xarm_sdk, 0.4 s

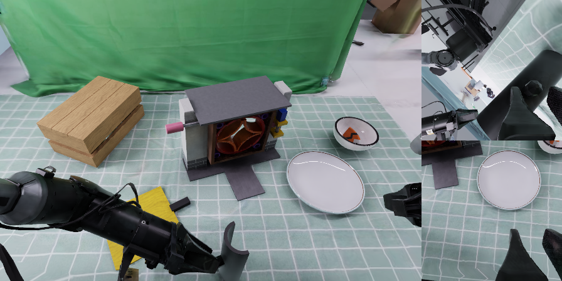R 210 -272 186, 53 7 -85, 12 -99 0, 31. L 153 25 87, -18 -87 -46, 65 25 -72, 35. Camera 12 29 517, 69 -2 -73, 1 -100 3
right.set_servo_cartesian([210.2, -271.9, 185.5, -179.7, -32.1, 6.8])
right.set_gripper_position(271)
left.set_servo_cartesian([152.7, 24.9, 86.7, -122.8, 31.6, 149.9])
left.set_gripper_position(306)

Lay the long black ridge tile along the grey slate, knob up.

right.set_gripper_position(277)
left.set_servo_cartesian([150.7, 17.3, 77.6, -124.0, 31.5, 149.2])
left.set_gripper_position(310)
